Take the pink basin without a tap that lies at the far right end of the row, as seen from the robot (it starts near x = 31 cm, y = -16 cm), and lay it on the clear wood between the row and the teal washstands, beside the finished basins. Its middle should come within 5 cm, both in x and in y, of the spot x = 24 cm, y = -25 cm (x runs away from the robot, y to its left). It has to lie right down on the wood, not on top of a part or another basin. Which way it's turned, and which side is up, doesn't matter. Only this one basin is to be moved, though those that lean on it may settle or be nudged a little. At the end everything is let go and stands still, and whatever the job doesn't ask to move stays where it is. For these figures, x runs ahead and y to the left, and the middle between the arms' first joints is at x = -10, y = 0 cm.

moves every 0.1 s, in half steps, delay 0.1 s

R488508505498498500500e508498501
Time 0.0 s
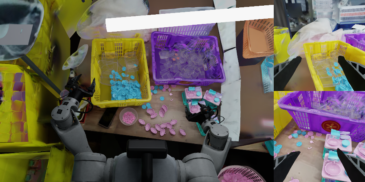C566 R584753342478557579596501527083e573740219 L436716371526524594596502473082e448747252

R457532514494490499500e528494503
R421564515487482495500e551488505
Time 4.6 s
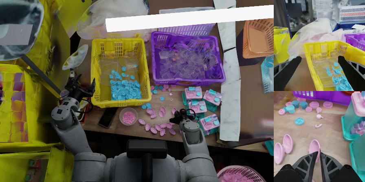C566 R571790342492574566599500511010e588735219 L436716371526524594596502473082e448747252

R522514480498510500490e515484487
R509506491e507492493
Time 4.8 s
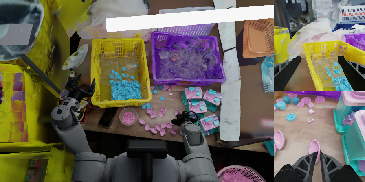C566 R573791339495575566600501507010e589733218 L436716371526524594596502473082e448747252

R504502496500500498504
hold
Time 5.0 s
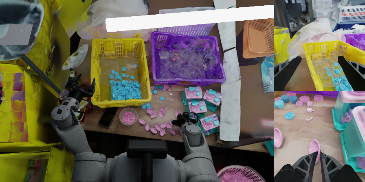C566 R574792339495575566600500507010e590732217 L436716371526524594596502473082e448747252

R500500500500500500490
hold
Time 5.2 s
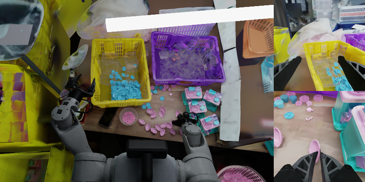C566 R574792339495575566600500507010e590732217 L436716371526524594596502473082e448747252

R500500502500500500516
R500500502500500500516
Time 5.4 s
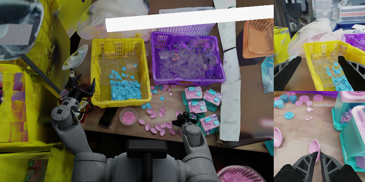C566 R574792339495575566600500507013e590732217 L436716371526524594596502473082e448747252

R500500500500500500512
hold
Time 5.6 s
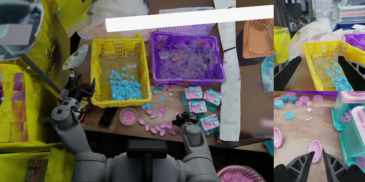C566 R574791339495575566600500507024e590732217 L436716371526524594596502473082e448747252

hold
hold
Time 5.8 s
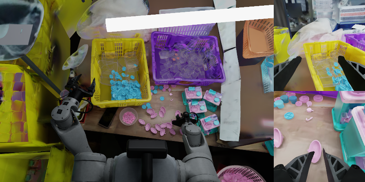C566 R574791339495575566600500507025e590732217 L436716371526524594596502473082e448747252

hold
R499484492
R499468486
R501444486
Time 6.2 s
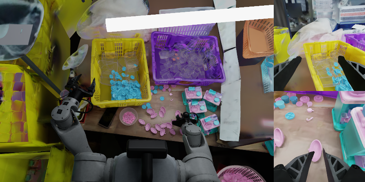C566 R574789338495575566600500507025e590731216 L436716371526524594596502473082e448747252

R501428488
R502430496e518486496
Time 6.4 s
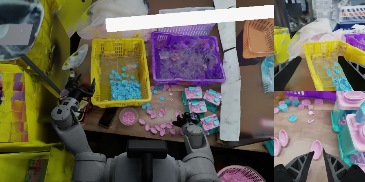C566 R574782336495576565600500507025e590730215 L436716371526524594596502473082e448747252

R500444500e522488504
R502470500
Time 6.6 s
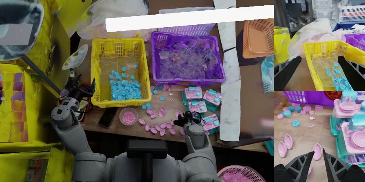C566 R574776336495575566600500507025e592729214 L436716371526524594596502473082e448747252

R500490500
hold
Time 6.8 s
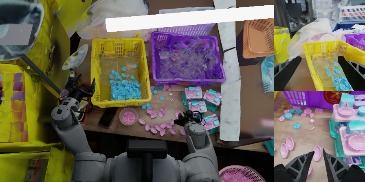C566 R574775336495575566600500507025e593729215 L436716371526524594596502473082e448747252

hold
hold
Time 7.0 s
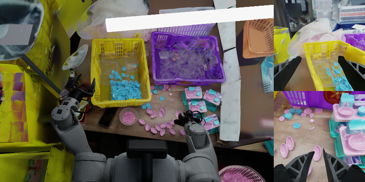C566 R574775336495575566600500507025e593729215 L436716371526524594596502473082e448747252

hold
hold
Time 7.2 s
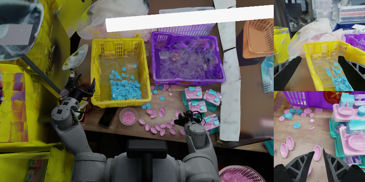C566 R574775336495575566600500507025e593729215 L436716371526524594596502473082e448747252

hold
hold
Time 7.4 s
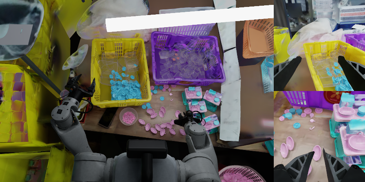C566 R574775336495575566600500507025e593729214 L436716371526524594596502473082e448747252

hold
hold
